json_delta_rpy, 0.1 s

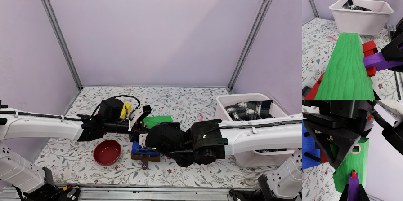R 171 -22 224, 84 26 -48, 50 -1 87, 15. L 207 19 177, 21 -90 -39, -97 -25 5, 44. Camera -172 9 649, 77 2 -64, 2 -100 -1

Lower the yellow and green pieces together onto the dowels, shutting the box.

{"right": {"position": {"x": 0.5, "y": 0.8, "z": -0.6}, "grip": 0.00}, "left": {"position": {"x": -0.5, "y": 1.1, "z": -2.4}, "rotation": {"roll": 0.5, "pitch": 0.1, "yaw": -0.1}, "grip": 0.61}}
